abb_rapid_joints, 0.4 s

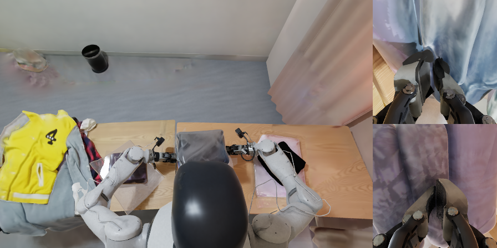R joints -43 -34 30 -73 42 -9 61, 425 -193 118, 13 89 -44, -7 -43 -90, 0. L joints 53 -44 -36 -82 -33 -6 -54, 383 103 111, 6 -90 -43, 3 -43 90, 0. Camera 77 26 1247, 42 1 -91, -1 -100 -1
T_ROB_R: MoveAbsJ [-43.1,-34.3,30.2,-72.6,42.4,-8.7,61.4], vmax, fine, tool0;
T_ROB_R: g_MoveTo 0.0;
T_ROB_L: MoveAbsJ [53.3,-44.1,-36.2,-81.9,-32.5,-6.3,-54.0], vmax, fine, tool0;
T_ROB_L: g_MoveTo 0.0;

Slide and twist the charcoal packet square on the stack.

T_ROB_R: MoveAbsJ [-42.9,-34.1,30.2,-72.8,42.2,-9.3,61.9], vmax, fine, tool0;
T_ROB_L: MoveAbsJ [53.3,-43.4,-36.3,-81.9,-32.7,-6.5,-54.1], vmax, fine, tool0;
